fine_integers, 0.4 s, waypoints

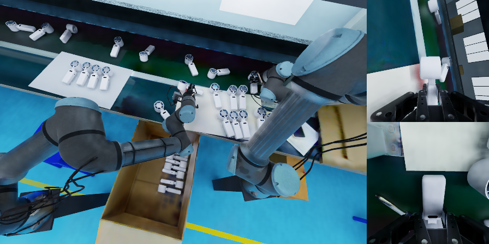R 612 -705 32, 48 -12 -87, 24 97 0, 42. L 577 -245 46, 85 -20 -48, 41 -31 86, 24. Camera 19 -95 769, 41 -11 -90, -12 -99 6
61224,-70512,3153,3211,26073,-861,4183,57672,-24496,4647,18717,11787,9206,2428

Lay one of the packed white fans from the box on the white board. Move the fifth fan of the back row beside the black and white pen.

60838,-70360,3812,3207,26080,-856,5729,56555,-24087,4432,18715,11788,9206,3431
